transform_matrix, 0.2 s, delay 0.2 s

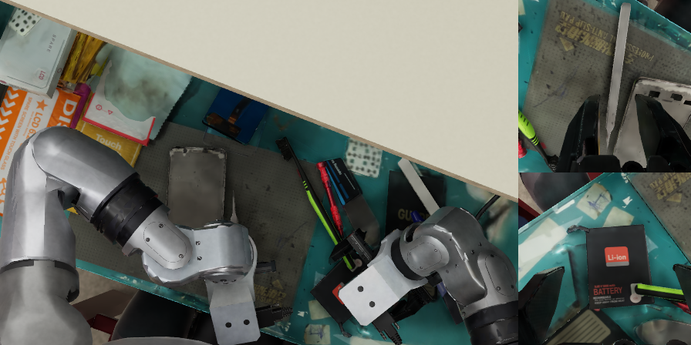R 161 -123 47, -41 27 -87, 54 84 1, 81. L 138 26 60, -4 -4 -100, -45 89 -2, 25. Camera 132 -7 891, 14 5 -99, 34 -94 0
right matrix: -0.736 0.536 -0.414 0.161 0.461 0.844 0.274 -0.123 0.496 0.011 -0.868 0.047; gripper: 0.081
left matrix: -0.892 -0.450 -0.043 0.138 -0.448 0.893 -0.044 0.026 0.058 -0.020 -0.998 0.060; gripper: 0.025

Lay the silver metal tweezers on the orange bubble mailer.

right matrix: -0.770 0.468 -0.433 0.160 0.408 0.884 0.228 -0.118 0.490 -0.001 -0.872 0.044
left matrix: -0.922 -0.387 -0.009 0.133 -0.387 0.922 0.005 0.020 0.006 0.008 -1.000 0.049
